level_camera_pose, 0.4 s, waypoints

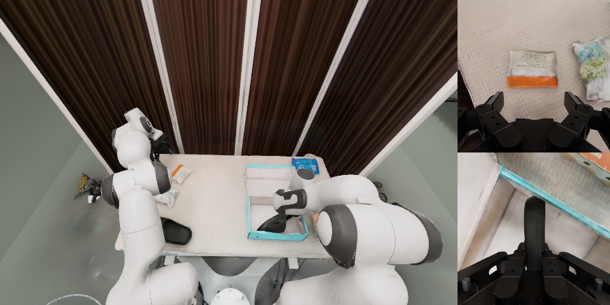R 341 990 443, 3 100 -5, 45 -6 -89, 12. L -337 942 742, 41 88 -22, -47 0 -88, 85. Camera 1060, 3 76 65, 100 -3 0
R585747361503600495545494411012 L416736436541588478453500412085

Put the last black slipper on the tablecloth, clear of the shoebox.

R585715361503600495545494411000 L416735436
